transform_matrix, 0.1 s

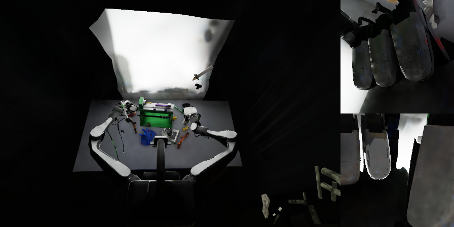R 500 -170 66, 12 64 -76, -99 11 -7, 30, tips 39 102 69, 43 47 74, 26 76 4, 40 74 -8, 53 73 -26. L 578 187 95, 39 -91 -12, 71 38 -59, 0, tips 37 -85 65, 35 -58 68, 20 -73 12, 33 -72 -2, 47 -71 -16. Camera -172 -18 1301, 51 -3 -86, -1 -100 2
right matrix: -0.044 -0.991 0.122 0.500 -0.763 0.113 0.636 -0.170 -0.645 -0.065 -0.762 0.066; gripper: 0.030; thumb: 0.039 0.102 0.069; index: 0.043 0.047 0.074; middle: 0.026 0.076 0.004; ring: 0.040 0.074 -0.008; little: 0.053 0.073 -0.026
left matrix: -0.585 0.712 0.390 0.578 -0.145 0.381 -0.913 0.187 -0.798 -0.591 -0.119 0.095; gripper: 0.000; thumb: 0.037 -0.085 0.065; index: 0.035 -0.058 0.068; middle: 0.020 -0.073 0.012; ring: 0.033 -0.072 -0.002; little: 0.047 -0.071 -0.016

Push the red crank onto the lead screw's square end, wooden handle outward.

right matrix: -0.045 -0.991 0.123 0.500 -0.763 0.113 0.636 -0.170 -0.645 -0.065 -0.762 0.066; gripper: 0.035; index: 0.043 0.048 0.074
left matrix: -0.578 0.725 0.374 0.577 -0.162 0.348 -0.923 0.167 -0.800 -0.595 -0.084 0.098; thumb: 0.037 -0.085 0.066; index: 0.035 -0.058 0.067
